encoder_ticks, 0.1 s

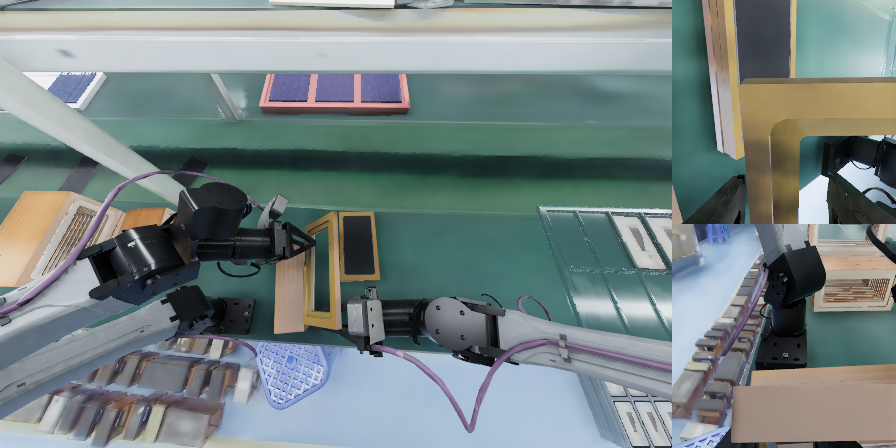R joints 81 71 15 46 -13 -2, 15 27 191, -8 98 -16, 100 8 -1, 23. L joints -44 54 34 -25 24 -62, 153 89 174, 18 -74 -64, 5 -64 76, 36. Camera 57 9 568, 35 4 -94, 5 -100 -2
2973,2853,2220,2577,1896,2026,23,1549,2662,2433,1768,2321,1346,36

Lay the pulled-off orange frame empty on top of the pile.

2973,2853,2220,2577,1896,2026,0,1543,2665,2412,1794,2311,1336,36
